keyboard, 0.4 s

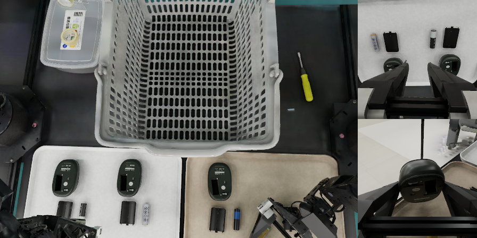R 159 732 -120, -75 16 -65, -65 -1 76, 57. L -224 627 -64, 0 100 -1, -100 1 9, 25. Camera 797, -3 97 24, 100 3 0

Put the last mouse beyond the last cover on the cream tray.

R> d4 r22 w6 i10 l13 x41
